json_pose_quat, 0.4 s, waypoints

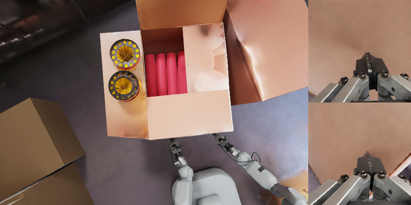R 490 -152 404, 81 46 -37, 58 -75 32, 0. L 539 177 414, 91 11 -41, 27 -88 38, 0. Camera 723 268 1794, 8 -2 -100, -24 -97 0
{"right": {"position": [0.490, -0.152, 0.404], "rotation": [0.046, -0.752, -0.348, -0.557], "gripper": 0.000}, "left": {"position": [0.539, 0.177, 0.414], "rotation": [0.084, 0.807, 0.226, 0.538], "gripper": 0.000}}

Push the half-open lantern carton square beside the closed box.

{"right": {"position": [0.501, -0.153, 0.410], "rotation": [0.046, -0.752, -0.348, -0.558]}, "left": {"position": [0.549, 0.182, 0.418], "rotation": [0.086, 0.807, 0.228, 0.538]}}
